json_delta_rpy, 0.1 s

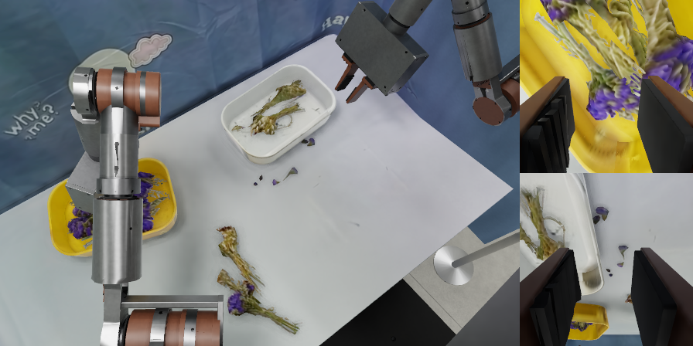R 418 -234 160, 5 43 -90, -99 11 0, 26. L 546 226 125, 5 20 -98, 56 -81 -14, 30. Camera 176 190 809, 31 -26 -92, -64 -77 0

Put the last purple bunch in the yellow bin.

{"left": {"position": {"x": -14.1, "y": -7.7, "z": -5.9}, "rotation": {"roll": -0.3, "pitch": -0.7, "yaw": 1.6}, "grip": 0.42}}
